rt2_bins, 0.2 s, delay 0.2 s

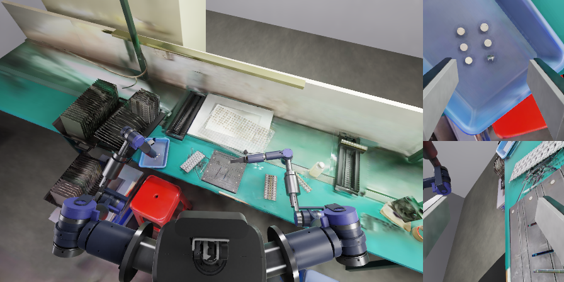R 484 -124 133, -8 97 -21, 52 -14 -84, 61. L 541 361 102, 20 -16 -97, -65 -76 -1, 49. Camera -119 6 1272, 54 0 -84, 3 -100 2

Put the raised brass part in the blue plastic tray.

1 128 128 128 128 128 128 87 128 128 128 128 128 128 113
